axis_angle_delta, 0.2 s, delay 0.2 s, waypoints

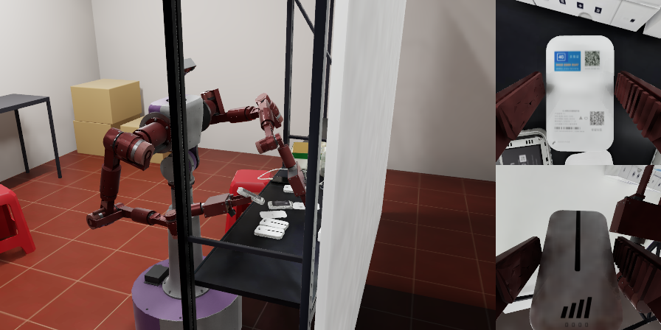R 444 -303 152, 92 32 24, -27 94 -22, 63. L 615 -62 54, 40 11 -91, 25 -97 0, 62. Camera 938 -1681 816, -32 88 -34, 94 34 0

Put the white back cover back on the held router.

right position: 0.0 0.0 0.0; rotation: -0.33 0.91 0.26 0.8; gripper: 2.1
left position: -0.7 0.0 0.8; rotation: -0.15 0.89 0.42 0.3; gripper: 5.8
